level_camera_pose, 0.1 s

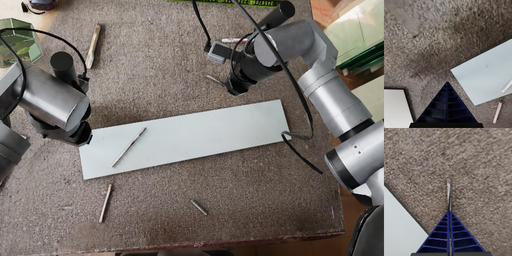R 251 821 351, -22 97 9, 38 0 92, 5. L -145 819 176, 0 100 0, 95 0 -30, 0. Camera 841, 18 95 25, 98 -18 0
R563705338478597509538500592005 L464705294500600500595500470000

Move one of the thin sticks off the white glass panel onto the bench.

R562706338478597509538500592000 L464706294500600500595500469000
